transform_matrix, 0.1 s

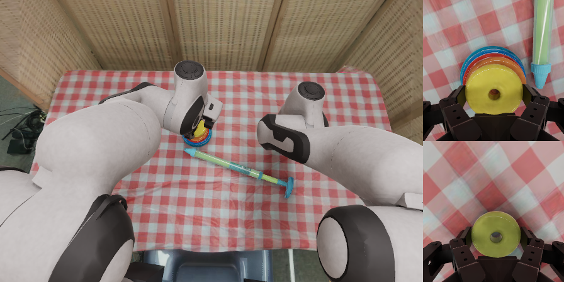R 614 -215 16, 0 0 -100, -56 -83 1, 63. L 592 100 70, -1 1 -100, -97 24 1, 73. Camera 243 1 861, 36 4 -93, 14 -99 1
right matrix: 0.831 -0.556 -0.005 0.614 -0.556 -0.831 -0.005 -0.215 -0.001 0.007 -1.000 0.016; gripper: 0.063
left matrix: -0.236 -0.972 -0.005 0.592 -0.972 0.236 0.007 0.100 -0.006 0.007 -1.000 0.070; gripper: 0.073

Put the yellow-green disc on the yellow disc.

right matrix: 0.831 -0.556 -0.005 0.614 -0.556 -0.831 -0.005 -0.215 -0.001 0.007 -1.000 0.026; gripper: 0.048
left matrix: -0.235 -0.972 -0.006 0.592 -0.972 0.235 0.005 0.100 -0.004 0.007 -1.000 0.070; gripper: 0.056
